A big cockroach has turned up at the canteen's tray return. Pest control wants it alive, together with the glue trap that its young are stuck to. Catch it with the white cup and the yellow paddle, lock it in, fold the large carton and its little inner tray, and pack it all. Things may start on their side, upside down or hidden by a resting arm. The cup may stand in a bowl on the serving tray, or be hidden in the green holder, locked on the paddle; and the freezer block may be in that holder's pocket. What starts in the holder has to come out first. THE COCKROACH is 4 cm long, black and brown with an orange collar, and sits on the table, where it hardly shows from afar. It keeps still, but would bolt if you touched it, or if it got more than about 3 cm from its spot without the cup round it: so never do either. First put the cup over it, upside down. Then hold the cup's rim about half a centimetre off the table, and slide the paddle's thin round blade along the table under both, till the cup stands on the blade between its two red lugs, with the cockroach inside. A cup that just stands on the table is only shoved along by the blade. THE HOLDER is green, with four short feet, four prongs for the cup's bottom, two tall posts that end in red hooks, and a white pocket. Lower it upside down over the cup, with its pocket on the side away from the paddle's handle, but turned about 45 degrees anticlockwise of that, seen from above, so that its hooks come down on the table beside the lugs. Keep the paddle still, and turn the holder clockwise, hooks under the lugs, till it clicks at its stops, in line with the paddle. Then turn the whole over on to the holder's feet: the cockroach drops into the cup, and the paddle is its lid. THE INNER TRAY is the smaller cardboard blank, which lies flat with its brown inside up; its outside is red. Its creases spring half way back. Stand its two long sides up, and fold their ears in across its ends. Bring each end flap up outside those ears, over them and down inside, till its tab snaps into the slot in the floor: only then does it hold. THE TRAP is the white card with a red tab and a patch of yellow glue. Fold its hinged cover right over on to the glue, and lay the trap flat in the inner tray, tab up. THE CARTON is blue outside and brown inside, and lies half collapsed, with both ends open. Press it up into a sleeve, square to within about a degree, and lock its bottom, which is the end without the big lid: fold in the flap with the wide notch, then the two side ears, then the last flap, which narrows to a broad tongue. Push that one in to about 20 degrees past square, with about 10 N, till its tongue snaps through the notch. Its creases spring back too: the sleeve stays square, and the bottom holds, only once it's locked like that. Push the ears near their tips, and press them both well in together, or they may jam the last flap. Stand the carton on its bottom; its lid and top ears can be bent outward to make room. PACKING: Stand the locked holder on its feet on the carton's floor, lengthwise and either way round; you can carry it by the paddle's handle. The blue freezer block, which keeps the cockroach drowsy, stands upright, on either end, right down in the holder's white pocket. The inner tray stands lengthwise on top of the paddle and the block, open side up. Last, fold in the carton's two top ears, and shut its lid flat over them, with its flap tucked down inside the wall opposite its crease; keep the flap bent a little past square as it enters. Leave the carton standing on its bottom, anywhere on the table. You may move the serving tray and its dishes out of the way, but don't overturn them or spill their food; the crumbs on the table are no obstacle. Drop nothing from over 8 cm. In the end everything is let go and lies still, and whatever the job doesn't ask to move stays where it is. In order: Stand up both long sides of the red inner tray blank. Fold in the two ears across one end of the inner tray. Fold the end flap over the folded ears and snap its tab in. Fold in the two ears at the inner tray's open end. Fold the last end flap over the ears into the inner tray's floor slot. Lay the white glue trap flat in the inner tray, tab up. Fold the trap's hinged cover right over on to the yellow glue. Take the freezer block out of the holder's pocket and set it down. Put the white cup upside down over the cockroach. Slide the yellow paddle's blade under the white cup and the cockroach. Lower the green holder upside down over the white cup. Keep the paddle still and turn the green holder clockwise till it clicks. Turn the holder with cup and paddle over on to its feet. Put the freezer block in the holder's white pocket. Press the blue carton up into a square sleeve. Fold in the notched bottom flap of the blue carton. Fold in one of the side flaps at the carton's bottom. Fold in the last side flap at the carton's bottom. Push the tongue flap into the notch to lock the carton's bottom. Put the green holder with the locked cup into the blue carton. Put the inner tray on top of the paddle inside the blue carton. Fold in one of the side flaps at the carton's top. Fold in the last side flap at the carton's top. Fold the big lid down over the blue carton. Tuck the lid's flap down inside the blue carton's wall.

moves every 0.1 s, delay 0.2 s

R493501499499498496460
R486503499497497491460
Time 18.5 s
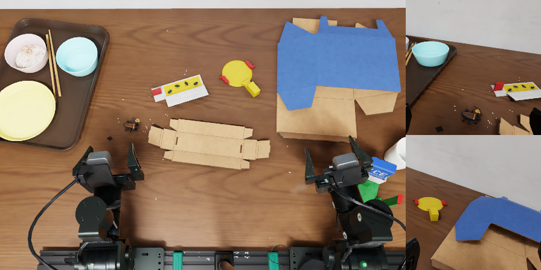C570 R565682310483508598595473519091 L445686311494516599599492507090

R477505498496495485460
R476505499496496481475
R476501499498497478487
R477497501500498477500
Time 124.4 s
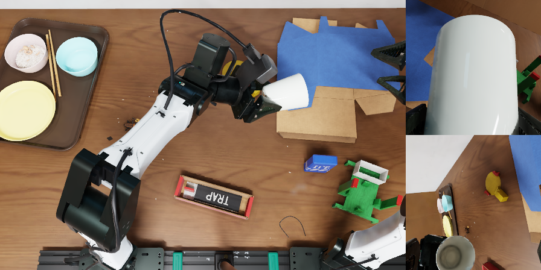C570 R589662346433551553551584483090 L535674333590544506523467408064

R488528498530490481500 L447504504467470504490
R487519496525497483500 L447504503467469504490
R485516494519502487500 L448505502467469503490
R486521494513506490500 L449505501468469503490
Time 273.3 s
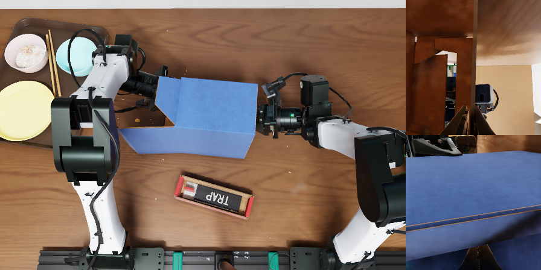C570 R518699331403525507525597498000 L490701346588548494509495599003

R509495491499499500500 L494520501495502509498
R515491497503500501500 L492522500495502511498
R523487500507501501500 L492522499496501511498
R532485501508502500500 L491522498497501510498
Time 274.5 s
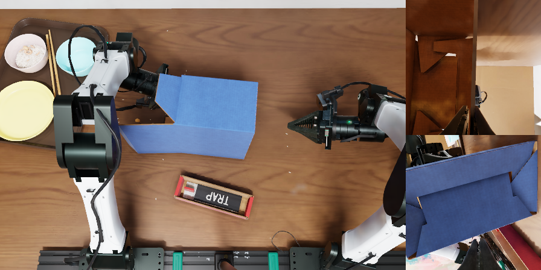C570 R550693325406531517527594478000 L490701347588548492510498599003

R511503497511496493500 L492522497497501510498
R505503498507497495500 L492522497497501510498
R501503498504498497500 L492522497497501510498
R501502499502498498500 L492522497497501510498
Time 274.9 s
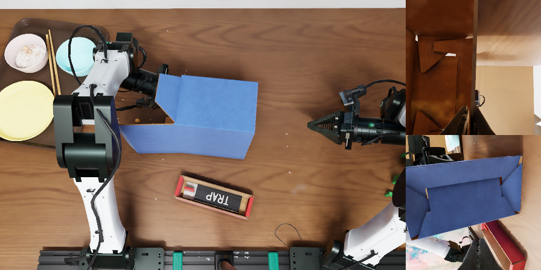C570 R559692324408533521531594488000 L490701347588548492510498599003

R500502499 L492522497497501510498
R501502499 L492522497497501510498
R500503499 L492522497497501510498
R500503499 L492522497497501510498
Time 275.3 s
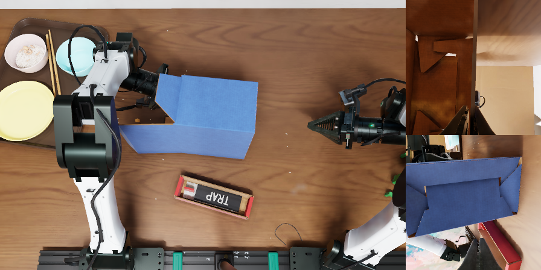C570 R559692324408533520532594491000 L490701347588548492510498599003

R500503499 L492522497497501510498
R500503499 L492522497497501510498
R500503499 L492522497497501510498
R500502499 L491522497497501510498
L492522497497501510498
L492522497497501510498
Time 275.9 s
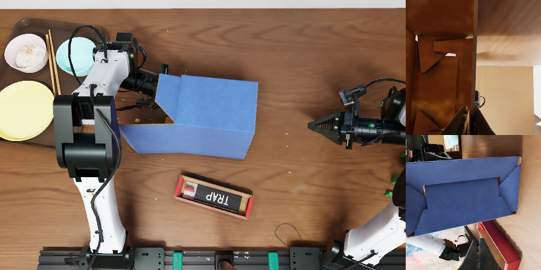C570 R559692324408534520533594491000 L490701347588548492510498599003

L491522497497501510498
R500501500500500500540 L495500499499501506498
R500500500500500500540 L498479501501500502498
R500500500500500500531 L505456503509504504498
R500500500500500500509 L513434505518507505498
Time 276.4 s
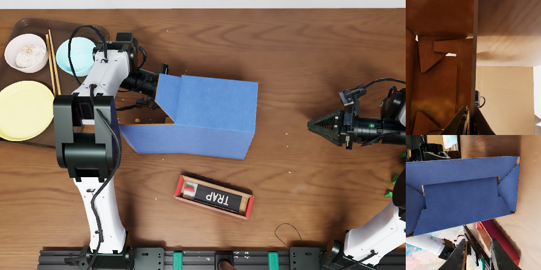C570 R559692324408534520533594491028 L490700347587548491510499599003

L520422507530513510498
L523416506538517514498
L521424505540518519498
L518435503540518522498
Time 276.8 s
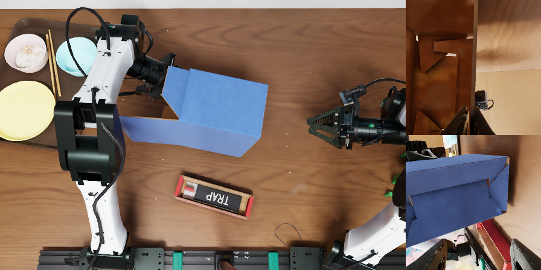C570 R559692324408534520533594491048 L493688348580559490521488597003

L516449502538517525498
L514457501537516528498
R492495510 L513466501537516530498
R483490521500499501500 L512471502536516531498
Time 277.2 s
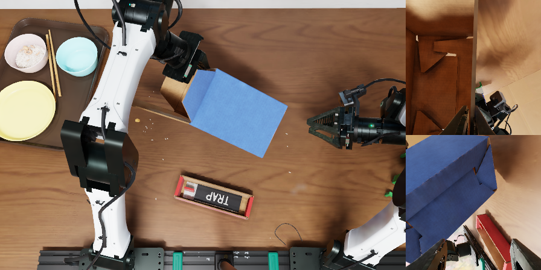C570 R559692324408534520533594491048 L502673349563578500547463580003

R474482534 L509484501533516533498
R467476541496499502500 L507495502532517535498
R465474544493500503500 L505505502530517537498
R465476544490501503500 L502512501528518538498
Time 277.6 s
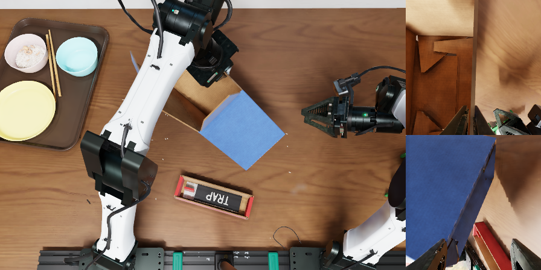C570 R554690334409537520538593499048 L512673348533593518577463552003

R466478543489502503500 L498522504525517539498
R466479543489502503500 L492533509523517540498
R466479544490502502500 L484530510516510531498
R466480545491501501500 L478525509510505522498
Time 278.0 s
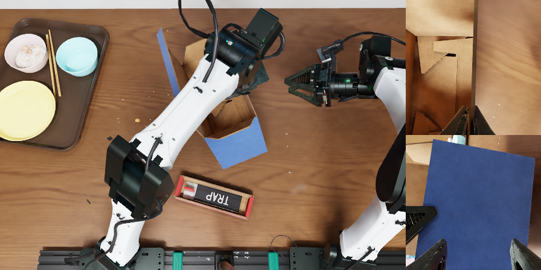C570 R545683349409537519538593499048 L519681346510593534594480527003

R468481545491502500500 L480516510506500513498
R469482545492502500500 L486510508504499507498
R478487533493502500500 L490508505502499505498
R485493522494502500500 L491509503501500505498
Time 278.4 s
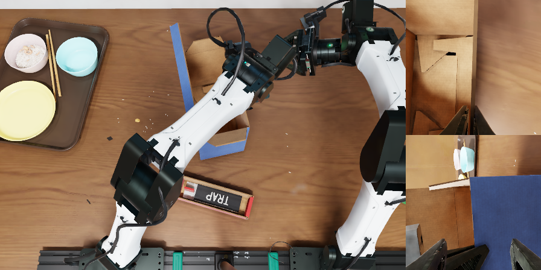C570 R536676365409537518537593497048 L517689348494589545598497519003

R492498510495502500500 L491508502500500504498
R493500504496501500500 L491508501500500504498
R493500500496500500500 L490507501499499504498
R493500500497500500500 L490507501499499504498
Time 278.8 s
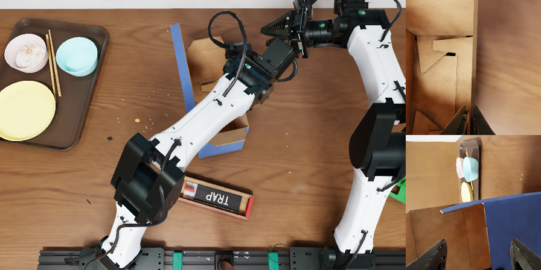C570 R533673373409538519537592493048 L517690349493588547598498518003

R493501499 L490507502499499504498
R493501499 L490507501499499504498
R493501499 L490507501499499504498
R493501499 L490507501499499504498
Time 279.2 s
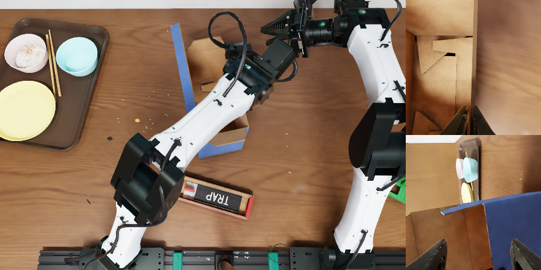C570 R533673374410538519537592491048 L517690349493588547598498518003

R493501499 L490507501499499504498
R493501499 L490507501499499504498
R493501499 L490507502499499504498
R493501499 L490507501499499504498
R494501499 L490507501499499504498
R496500499 L491507501499499504498
L490507501499499504498
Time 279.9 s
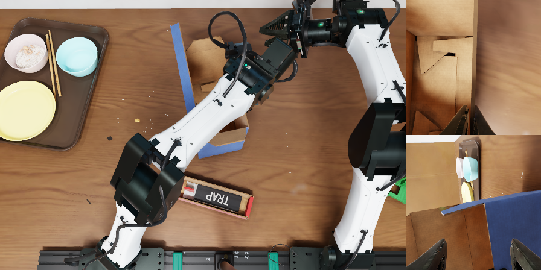C570 R531673373409539518537592490048 L517690349492588547598499518003

L490507502499499503498
L490507501499499504498
L497498502501499500520
L503488504502500497520
L501472499506499499513
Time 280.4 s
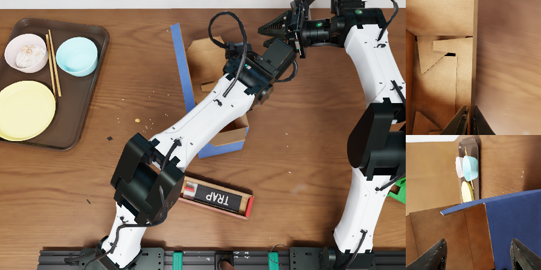C570 R531673373409539518537592490048 L517690349492588547598499518006

L498456495509498500500
R487499493 L497436487513498501500
R475498486 L498417481518498501500
R459500474 L493416472521500499500
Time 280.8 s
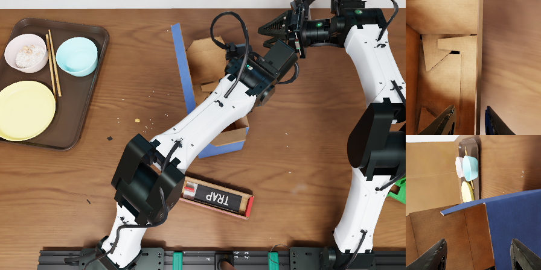C570 R531673374409538518537592491048 L516689346489588547598503518022

R449492468 L487425465522503499500
R458492471497502500500 L475446456520505500500
R470498477495503499500 L471463454518507501500
R489514487493505498500 L463476465513505502500
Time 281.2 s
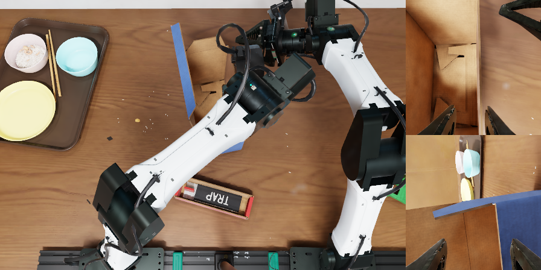C570 R513676367409538516537593495048 L516668333492577563599500512022

R502525495493505497500 L457480478510502503500
R507524497494505497500 L457486489506500502500
R508527497494504496500 L460490492504500501500
R508529497494504495500 L461492496
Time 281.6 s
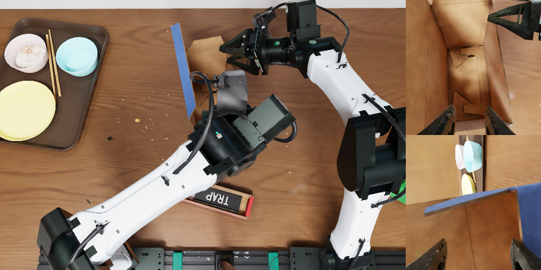C570 R509679365409538516537593492048 L505664322495571570600501506022

R508530497493505495500 L462492496
R508530497493505495500 L466494496
R509530497492505494500 L470496496
R509530497492505494500 L475497490500505500500
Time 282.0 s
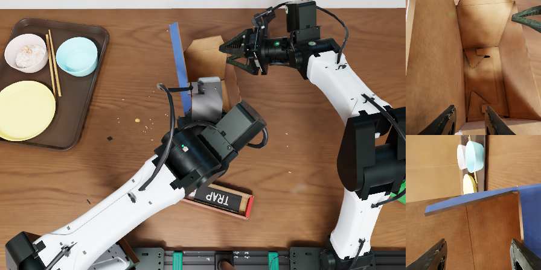C570 R509679365408537516536593493048 L496664321494570571600501507022

R510530497493505494500 L479497484499509500500
R520510500495505495500 L488495470498518500500
R531489502498504497500 L496493459497526500500
R545473501500504497500 L484493461499525500500
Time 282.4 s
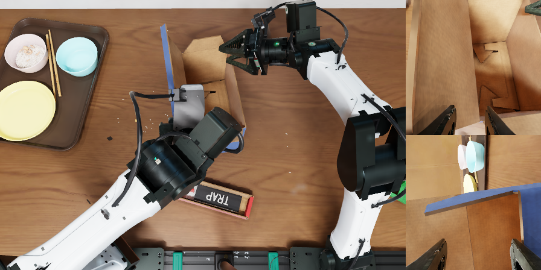C570 R509679365408537516536593493047 L489665317498571570600501501022

R556458502505503498500 L470494467501520500500
R562465490507503493500 L461495475502514500500
R563474477508502488500 L459496480503511501500
R564483467508502484500 L462498482504510501500
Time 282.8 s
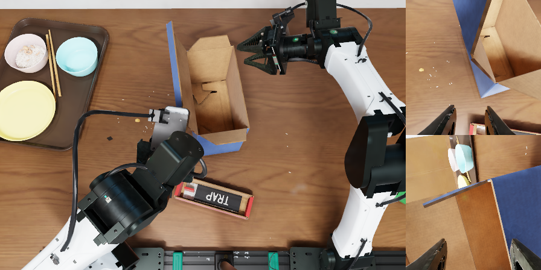C570 R524675364412544516541589478048 L479663305514570570598500481022

R565485468510502481500 L464499482504510501500
R567488467509502480500 L466498481504511501500
R568494465507502479500 L469498481504513501500
R568498464505502478500 L483498484504515501500
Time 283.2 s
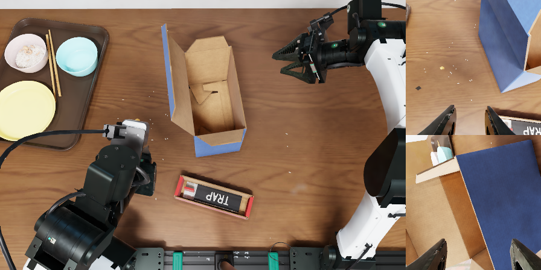C570 R542672354419556517551582473048 L465661301514566573598500481022

R568500462503502478500 L498496488504517501500
R567502459501502478500 L510496492504517500500
R567503457500502478500 L511495494504512500500
R563507451499502478500 L510495494503509499500
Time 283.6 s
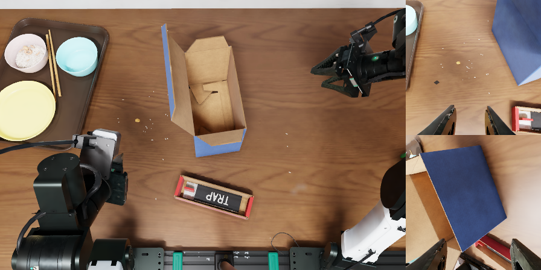C570 R563671344432571520565570470048 L455662298515566574597503478022

R559509447498502478500 L506496495502505499500
R553513441497502478500 L505497495502504499500
R549515438497502478500 L503496496502502499500
R546518434496502478500 L503497496
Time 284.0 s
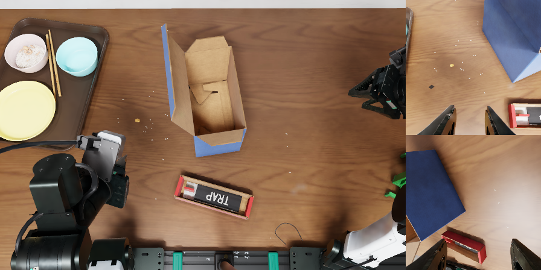C570 R583673330449583521575555464048 L457662297520565573596503471022

R544519434495503478500 L502497496
R544519435495503478500 L502497496
R544520435494502479500 L502497496
R543520434493502480500 L502497496
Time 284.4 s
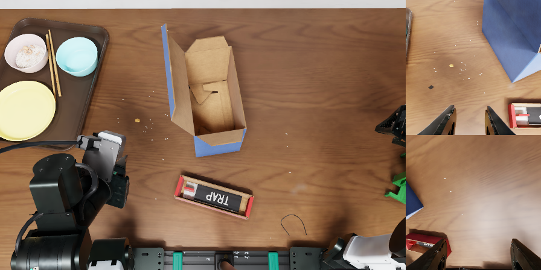C570 R599679309471594520583535456048 L457662297520565573595503470022

R542521434492502480500 L502497496
R541520434492501480500 L502497496
R541520433492501481500 L502497496
R530515448492499485500 L503499498500502498500
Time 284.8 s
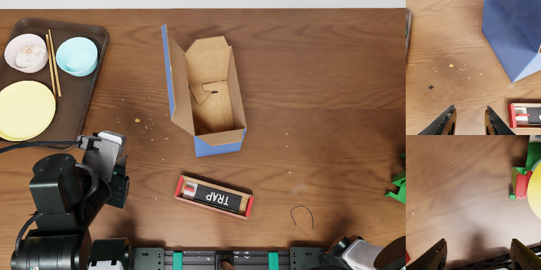C570 R612684292489598517584519449048 L457662297521565573595503470022

R518510464493497490500 L505502500498502497500
R506506480495496494500 L504502500498502498500
R501504486497497497500 L503502500
R498503489498498498500 L502502500
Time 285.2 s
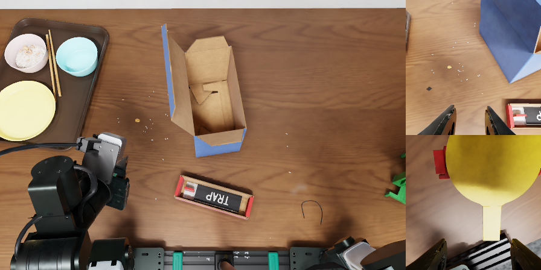C570 R622688279504599512585504447048 L457661297522564573595502469022

R497503490 L502502500
R497503491 L502502500
R497503491 L502502500
R497503491 L502502500
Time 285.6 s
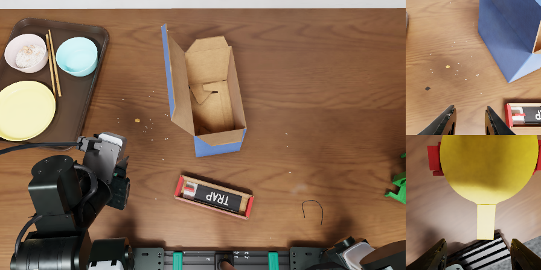C570 R623688279505599512586502449048 L458661297523564573595502468022

R497503491 L501502500
R497503492
R497503492 L501502500
R497502494 L502502500
R498503494 L501502500
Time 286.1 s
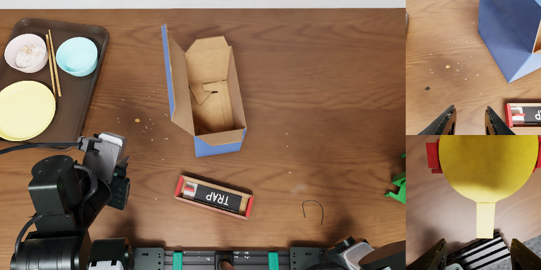C570 R623688278505599512586502449048 L458661297523564573595502468022

R498502494 L501502500
R498502495 L501502500
R498502495 L501502500
R498502495 L501502500
R498502495 L501502500
R498502495 L501502500
R498502495
R498501496
R499501497
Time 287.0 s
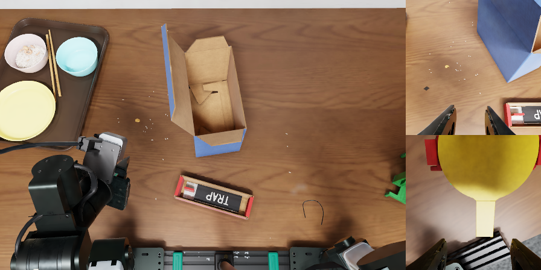C570 R622688277505599511586501449048 L458662297524565572595501468022

hold
hold
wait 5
R501507500
R501514499501501500500
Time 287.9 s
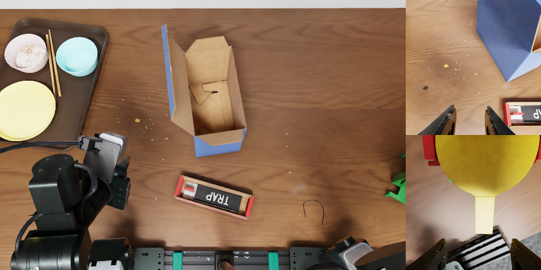C570 R622689276505599511586501449048 L458662297524565572595501468022

R501523498501502500500
R500528498
R500530500
R499531502
